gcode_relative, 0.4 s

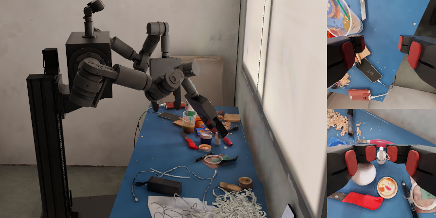R 644 37 54, 54 14 -83, 28 -96 2, 3. L 389 278 135, -1 -11 -99, -100 -3 1, 106. Camera 76 -1767 884, 13 93 -34, 99 -14 0

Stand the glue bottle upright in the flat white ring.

T1 G91 G1 X-3.7 Y-21.9 Z29.3 A0.2 B0.1 C-0.1 S0.0
T2 G91 G1 X0.4 Y2.2 Z-0.4 A0.1 B0.0 C0.4 S106.0
